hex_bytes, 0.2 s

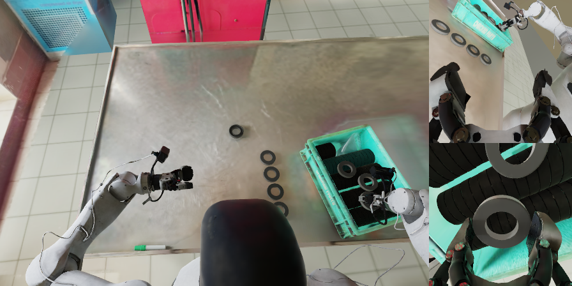R 603 969 262, 5 95 31, 99 0 -15, 75. L -89 861 314, 99 1 11, 8 -71 -70, 93. Camera 1096, -1 88 47, 100 1 0

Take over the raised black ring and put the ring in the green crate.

7D77FC85E8008008007FC800800800800800800389
